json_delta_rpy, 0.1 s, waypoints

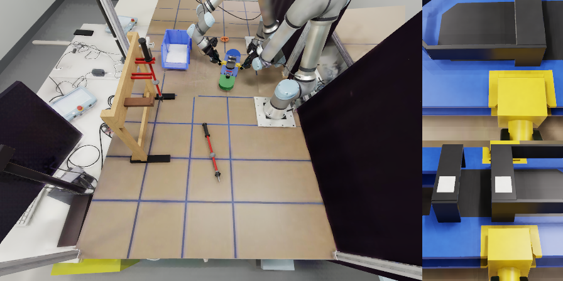R 366 -74 41, -69 16 -71, 21 98 1, 16. L 194 -34 39, 56 -13 -82, -22 -98 0, 16. Camera 453 1085 914, -2 -47 -88, -100 -1 3

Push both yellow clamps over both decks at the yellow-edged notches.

{"right": {"position": {"x": -10.8, "y": 3.2, "z": 0.0}, "rotation": {"roll": 0.1, "pitch": 0.1, "yaw": -0.1}, "grip": 0.00}, "left": {"position": {"x": 10.8, "y": -3.4, "z": -0.1}, "rotation": {"roll": -0.4, "pitch": 0.6, "yaw": 0.1}, "grip": 0.00}}
